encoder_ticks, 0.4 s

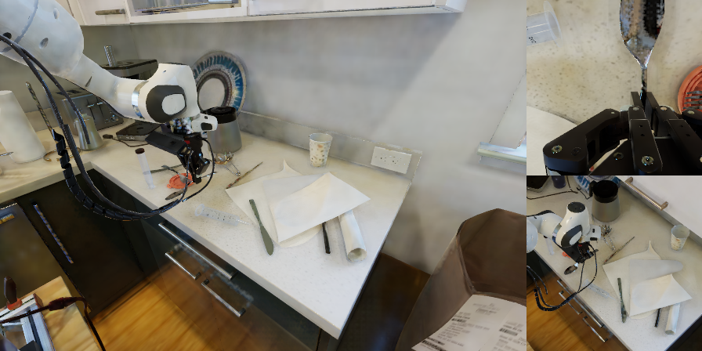R joints -1 10 14 -120 -3 131 8, 559 120 55, 0 0 -100, -9 100 0, 9. Camera 209 -494 475, 63 57 -52, 66 -75 -2
2033,2161,2203,680,2014,3536,2137,9

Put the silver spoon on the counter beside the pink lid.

2038,2190,2199,673,2007,3571,2209,0
